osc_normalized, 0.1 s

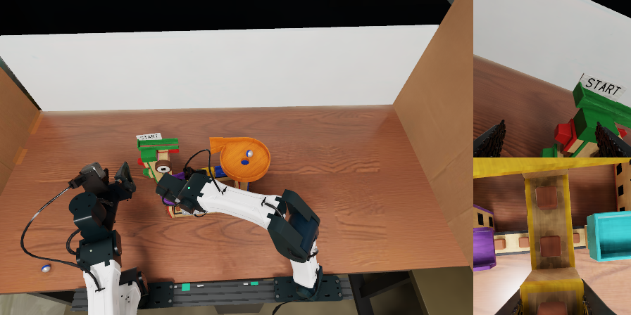R 246 60 139, 43 -4 -90, 8 -99 9, 31. L 282 288 284, 99 3 -12, 7 -94 34, 64. Camera -150 -30 964, 56 -2 -83, -4 -100 0

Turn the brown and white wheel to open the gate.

[0.000, 0.000, 0.000, 0.000, 0.004, 0.001, 1.00, 0.000, 0.000, 0.000, 0.000, 0.000, 0.000, -0.26]
